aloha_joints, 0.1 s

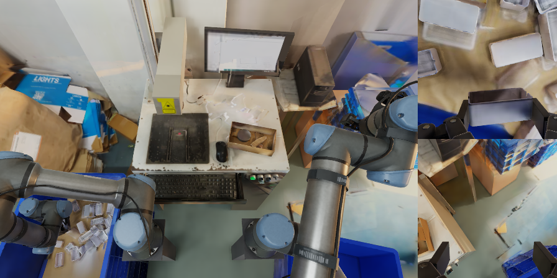R joints -109 -54 -113 -75 82 16, 269 -519 416, 39 -28 -88, -60 -80 -1, 87. L joints 0 -150 -113 -9 94 156, 110 758 -276, -8 -3 -100, -91 -40 8, 67. Camera -129 -2 1048, 51 -2 -86, -1 -100 2
[0.005, -2.618, -1.977, -0.151, 1.646, 2.720, 0.76, -1.894, -0.943, -1.965, -1.317, 1.431, 0.274, 1.00]

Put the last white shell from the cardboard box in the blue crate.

[0.005, -2.627, -1.973, -0.148, 1.646, 2.720, 0.58, -1.894, -0.943, -1.965, -1.317, 1.431, 0.274, 1.00]
